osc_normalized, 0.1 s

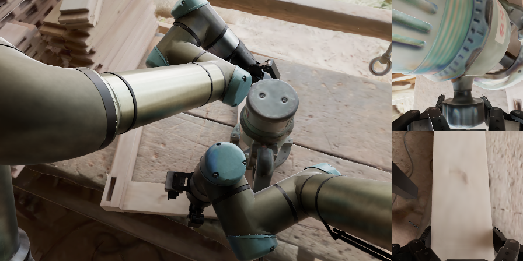R 303 99 13, 8 27 -96, 100 2 9, 80. L 562 -74 142, -18 -65 -73, 8 73 -67, 53. Camera 71 -1 768, 50 14 -85, 14 -99 -8

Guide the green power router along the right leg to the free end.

[0.000, 0.000, 0.000, 0.000, 0.000, 0.000, 0.10, 0.020, 0.002, 0.000, 0.000, 0.000, 0.000, 0.71]
